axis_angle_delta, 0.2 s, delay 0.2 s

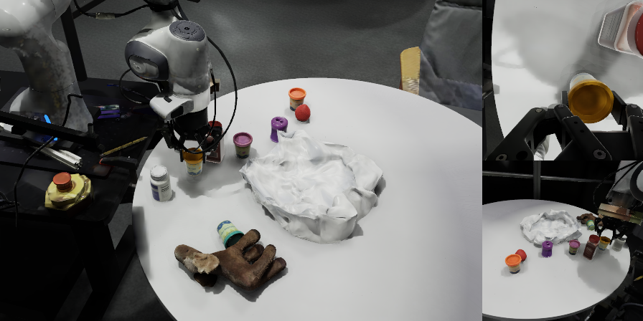R 362 -42 66, -3 0 -100, 98 18 -3, 51. Camera 701 -905 906, -18 71 -68, 97 25 0

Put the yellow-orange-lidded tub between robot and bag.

position: 0.5 0.2 -1.7; rotation: 0.00 -0.96 -0.26 1.3; gripper: 1.1
